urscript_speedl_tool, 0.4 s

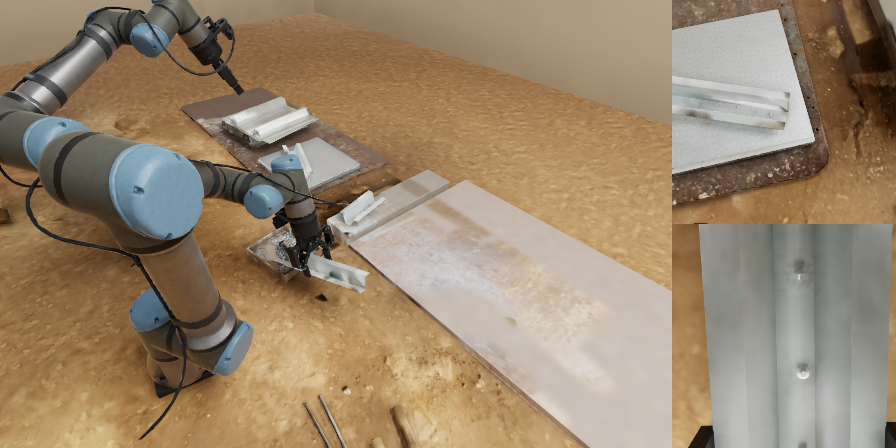R -44 802 757, 24 94 -23, 67 1 74, 78. L -301 466 1193, 43 87 23, 46 1 -89, 87. Camera 909, 0 65 76, 100 -1 0

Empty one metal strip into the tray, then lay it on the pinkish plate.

speedl(in_tool([0.001, 0.000, -0.006, 0.01, -0.04, -0.01]), a=5) # right
rq_move(143) # right
speedl(in_tool([0.000, 0.000, 0.000, 0.00, 0.00, 0.00]), a=5) # left
rq_move(1) # left
